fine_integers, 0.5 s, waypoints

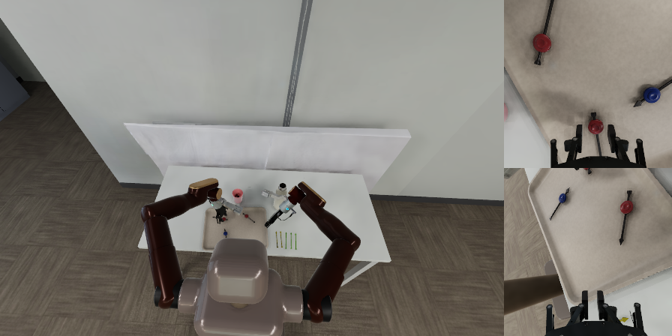R 420 -95 90, -30 55 -78, 78 -32 -53, 13. L 471 166 30, -5 -13 -99, -95 30 0, 36. Camera -118 -35 1232, 63 4 -77, 7 -100 1
42028,-9450,9049,-21246,-12461,-346,1257,47116,16632,3011,17830,-24419,1228,3564

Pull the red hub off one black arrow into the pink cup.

42049,-9424,9044,-21256,-12460,-348,1191,46961,16770,1610,17774,-24412,1206,3596
